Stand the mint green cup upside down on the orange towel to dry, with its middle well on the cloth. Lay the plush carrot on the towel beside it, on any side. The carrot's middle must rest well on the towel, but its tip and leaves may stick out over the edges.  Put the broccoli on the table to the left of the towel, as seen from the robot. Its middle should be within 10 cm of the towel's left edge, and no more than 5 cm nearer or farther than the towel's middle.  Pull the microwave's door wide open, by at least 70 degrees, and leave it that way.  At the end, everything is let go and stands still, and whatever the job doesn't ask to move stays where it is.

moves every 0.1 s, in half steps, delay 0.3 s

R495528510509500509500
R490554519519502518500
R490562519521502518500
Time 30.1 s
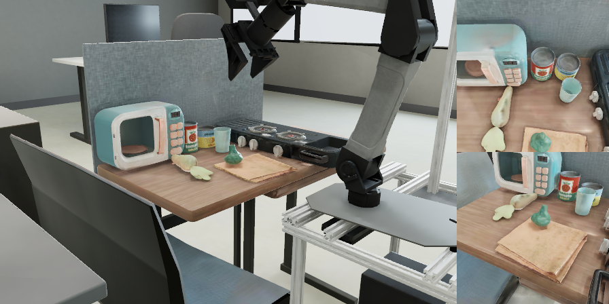C517 R510530512447565554571500570073

R493568517517502515500
R492560521519502516500
R497568518517502515500
R501554514513502511500
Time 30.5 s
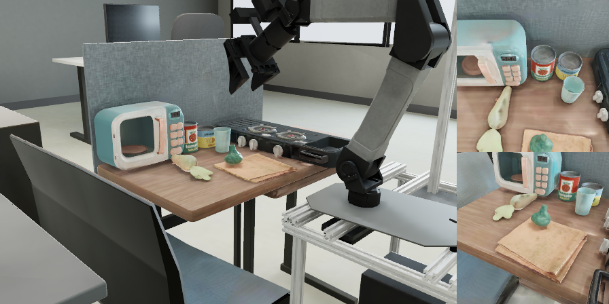C517 R510539512444560557571501570073

R503556514513504511500
R503558514515504513500
R509576511513504511500
R509562509509504509500
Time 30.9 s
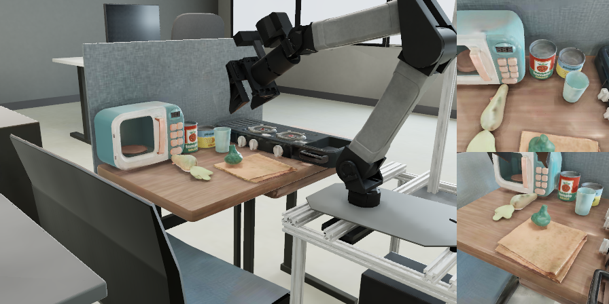C517 R510551512441554560572500570073

R505558510508502505500
R501548512506502504500
R501556510
R506564506
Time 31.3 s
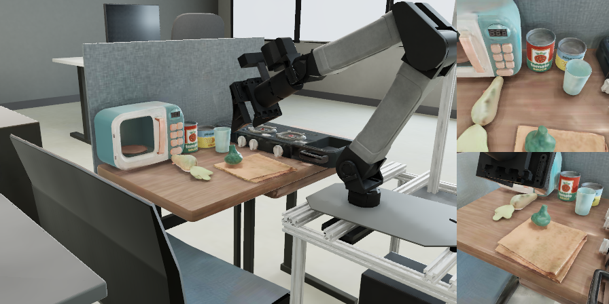C517 R511562512440549563573500569073

R508560503498502496500
R508548503
R508534503
R510534501
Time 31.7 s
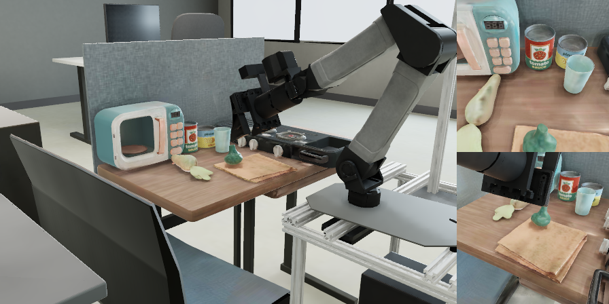C517 R511569513439547564573500569073

R512538497496502496500
R512544495494502494500
R514546495494502494500
R515546493494502494500
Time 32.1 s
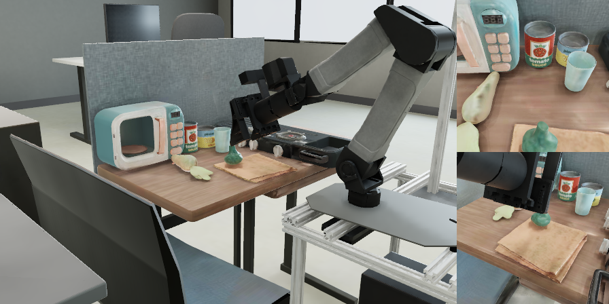C517 R511571513439546565573500569073

R515542493494502494500
R514534495494502496500
R512528497496502496500
R512528497496502496500
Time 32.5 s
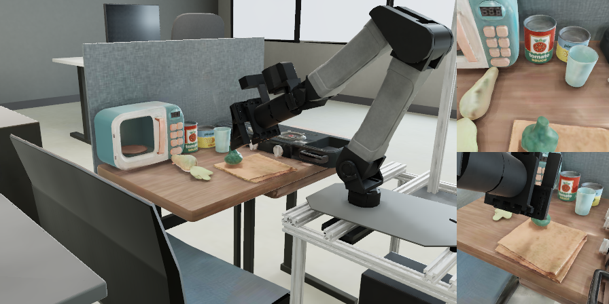C517 R511574513439546564573500569073

R512528495494502494500
R515530493494502494500
R512528495494502494500
R510520497496502496500
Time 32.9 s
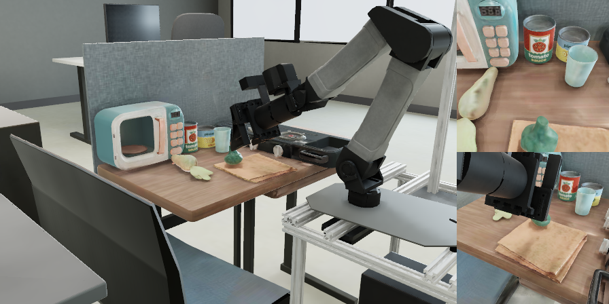C517 R511574513439546565573500568073

R504508500
hold
hold
hold
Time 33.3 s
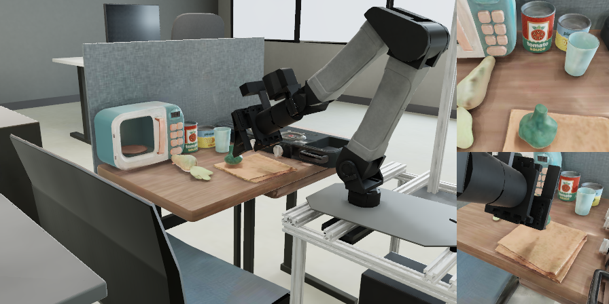C517 R512578512441549564573500568073

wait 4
R482488525504500504500
R466480547507500507500
R466478547507500507500
R456476553509498509500
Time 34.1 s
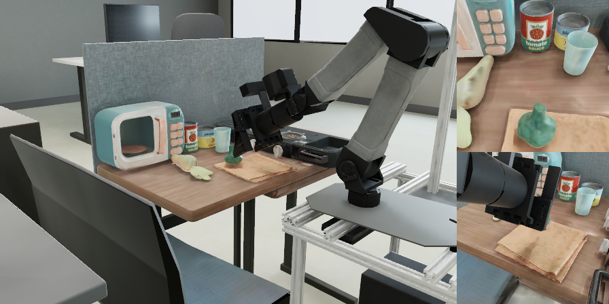C517 R513578513441549564574500568073

R452482552507496509500
R454498547504496504500
R465508535
R474508518502496504500
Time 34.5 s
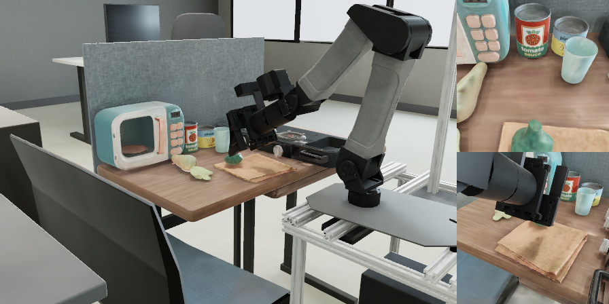C517 R509579519442549565574499567073

R481506511
R483502509502498504495
R486500505500498504495
R488498503500498502495
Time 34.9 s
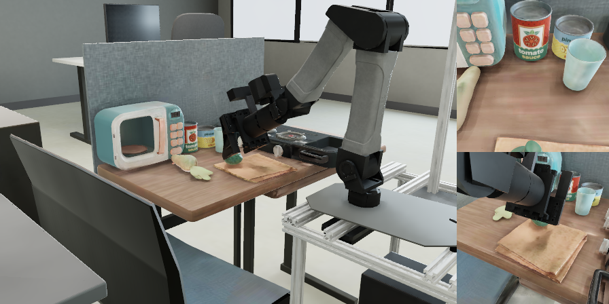C517 R506583523443550565574499567073

R490496501500496502495
R490494503500496502495
R488494501500496502495
R490494503500498502495
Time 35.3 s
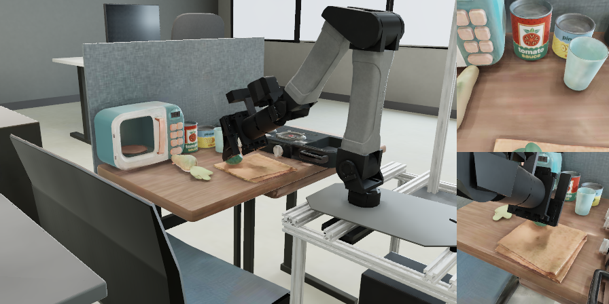C517 R505584524443550565574499567064

R490494503500498504495
R490494503500498502495
R490494501500498502495
R494496502500498502495
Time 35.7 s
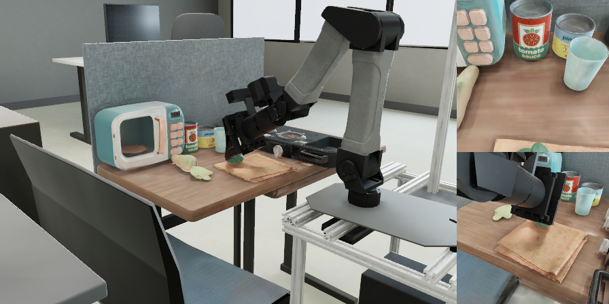C517 R505584524443550565574499567052

R496500498500498502495
R498502496498500500495
R500490494498500500495
R504478494500500500495
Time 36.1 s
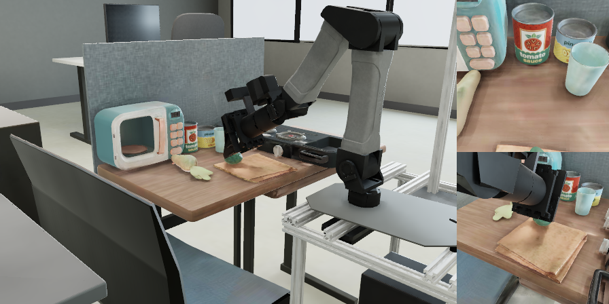C517 R504583524442549565574499567047

R509452491500500500495
R513426487500500500507
R509434489
R509460491
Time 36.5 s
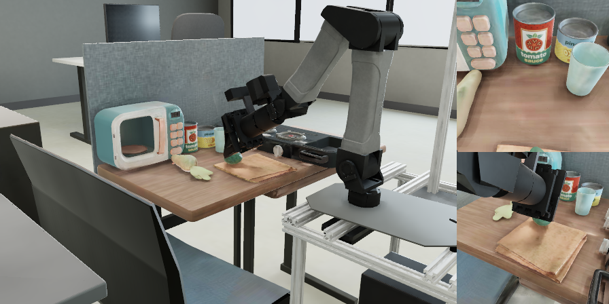C517 R504582524441550564574499568045

R511500489494500496500
R515522485491500491500
R511516487493500493500
R511512489494500496500
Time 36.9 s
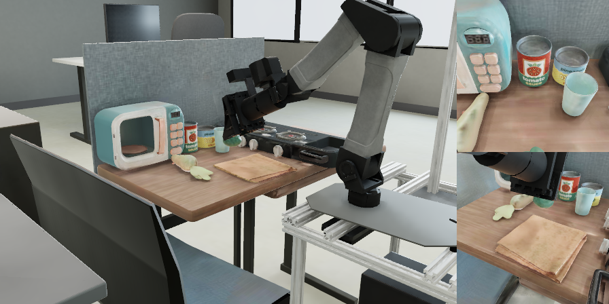C517 R504571524440545566574499568045

R509508493
R506502494
R504500498
R504498498
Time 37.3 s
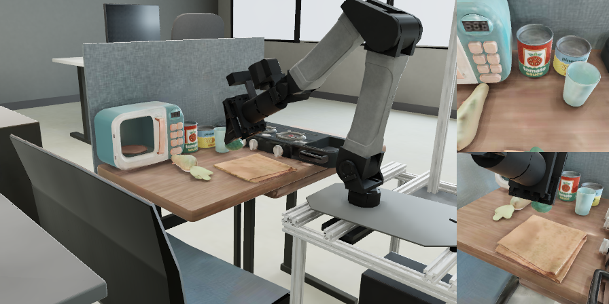C517 R505573523441549564573500568045

hold
hold
R502504500
hold
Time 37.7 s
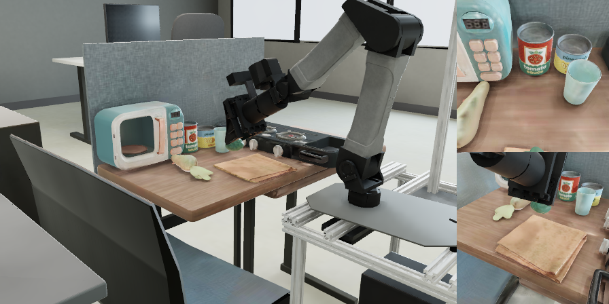C517 R505573523441549564573500568045

hold
hold
hold
R492500471
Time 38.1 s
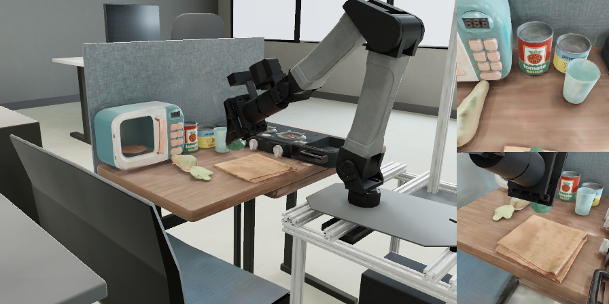C517 R505573522441549564573500568045

R485500443
R478498418
R481494438
R482488446502508504500
R482488444502510504500
R476486428504510506500
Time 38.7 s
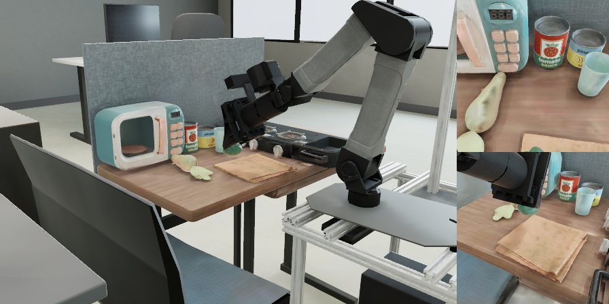C517 R502574513438549562571500571045

R482490446502508506500
R493510457500512502500
R503530466498514498500
R503538460498510496500
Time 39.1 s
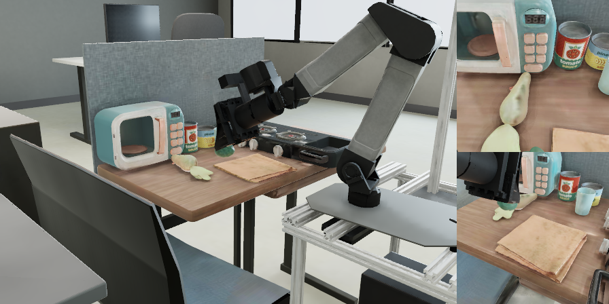C517 R497571502436545562570501572045

R497532462498508498500
R494522473500508502500
R493510487502508504500
R494512496502508502500
